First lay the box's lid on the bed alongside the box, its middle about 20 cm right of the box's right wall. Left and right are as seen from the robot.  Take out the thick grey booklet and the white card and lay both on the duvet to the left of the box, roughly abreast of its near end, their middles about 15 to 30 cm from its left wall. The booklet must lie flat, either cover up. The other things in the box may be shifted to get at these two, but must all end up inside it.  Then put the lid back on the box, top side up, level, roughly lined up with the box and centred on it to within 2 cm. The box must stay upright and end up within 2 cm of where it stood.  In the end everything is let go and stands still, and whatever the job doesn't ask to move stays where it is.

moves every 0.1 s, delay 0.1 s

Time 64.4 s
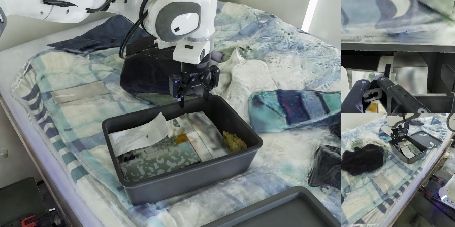C539 R517632425500600500592500539073e419541359

R498499499
hold
hold
hold
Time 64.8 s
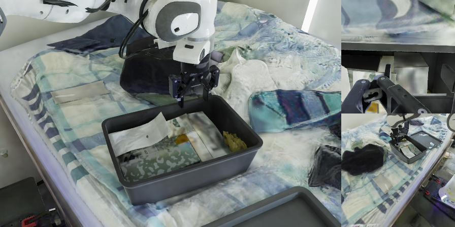C539 R517632425500600500592500540073e419541359

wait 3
R500510500
R500519500
R500527500
R503533501
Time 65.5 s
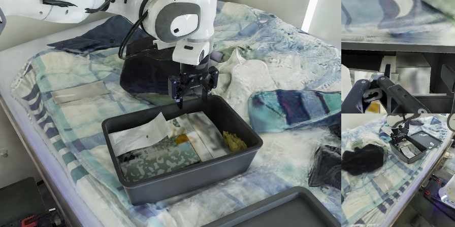C539 R516634424499600499592501540073e419541359

R506534502
R509533502501501499500
R514526503501503498500
R519518504501505498500
